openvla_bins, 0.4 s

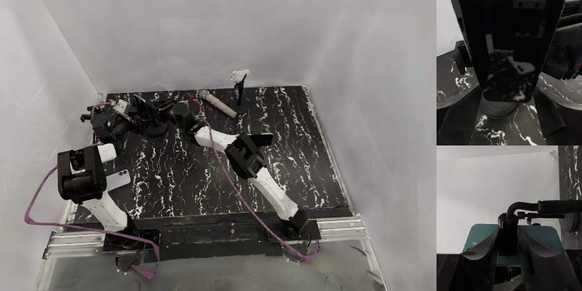R -285 -169 966, -71 -59 38, -5 59 81, 27. L -323 -122 985, 56 -65 52, 83 46 -32, 71. Camera 928, 0 -53 -85

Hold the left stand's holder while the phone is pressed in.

140 134 121 128 132 139 0 127 128 125 130 129 128 86
